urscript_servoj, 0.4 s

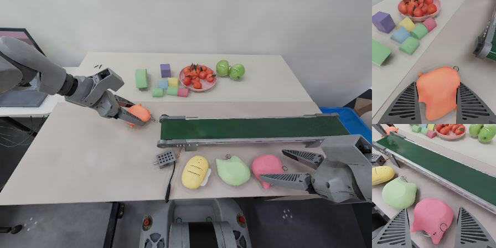R joints -84 -70 1 -131 69 -60 -3, 437 -218 63, 43 33 -84, 60 -80 -1, 118. L joints -8 41 112 -47 -59 10 -48, 662 252 24, 27 -45 -85, -86 -51 0, 93. Camera 309 76 488, 55 -4 -84, -2 -100 3
servoj([-1.4657, -1.2142, 0.0195, -2.2901, 1.1974, -1.0481, -0.0485]) # right
rq_move(4) # right
servoj([-0.1344, 0.7231, 1.9606, -0.8133, -1.0368, 0.1690, -0.8296]) # left
rq_move(58) # left

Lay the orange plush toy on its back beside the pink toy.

servoj([-1.5287, -1.1926, 0.2416, -2.1968, 1.4494, -1.1474, 0.0361]) # right
rq_move(0) # right
servoj([-0.1930, 0.7833, 1.9688, -0.9315, -1.0366, 0.2195, -0.8075]) # left
rq_move(144) # left
